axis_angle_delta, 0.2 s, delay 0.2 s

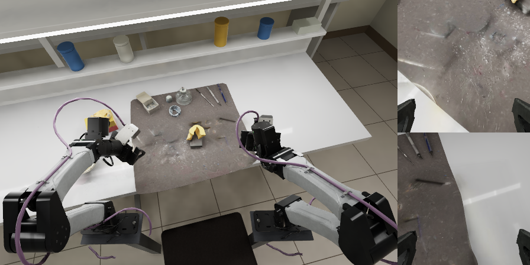R 296 -241 137, 79 -5 -61, -9 -100 -2, 89. L 269 242 105, 45 -40 -80, -63 -78 4, 89. Camera -150 -22 861, 54 1 -84, -1 -100 -2

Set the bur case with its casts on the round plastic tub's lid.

right position: -0.8 0.0 -1.1; rotation: -0.20 0.43 0.88 5.8; gripper: 9.0
left position: 0.6 -11.4 0.9; rotation: 0.05 -0.10 0.99 21.2; gripper: 9.0
